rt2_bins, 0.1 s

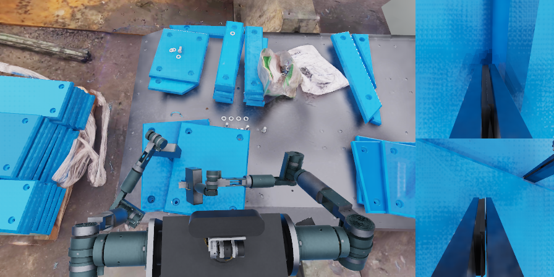R 271 139 195, 33 43 -84, 93 1 37, 0. L 417 216 100, -8 -20 -98, -17 -96 21, 0. Camera 27 42 1396, 36 -2 -93, -3 -100 1

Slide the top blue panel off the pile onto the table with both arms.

0 129 133 126 129 131 128 255 128 128 128 128 128 128 255
